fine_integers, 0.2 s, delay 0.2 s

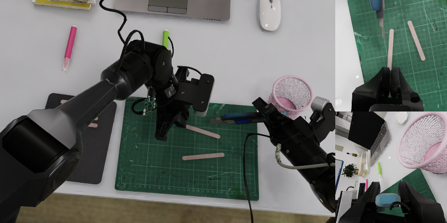R 356 -199 111, 81 40 -43, -17 -54 -82, 29. L 358 -38 44, -8 -34 -94, -97 25 -1, 0. Camera -2 6 853, 42 -1 -91, 5 -100 4
35623,-19852,11137,-20272,7247,-9464,2871,35795,-3774,4435,17389,-22623,3239,0

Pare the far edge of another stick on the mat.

35614,-19833,11149,-20271,7238,-9461,0,36284,-5688,3847,17461,-22725,3416,0
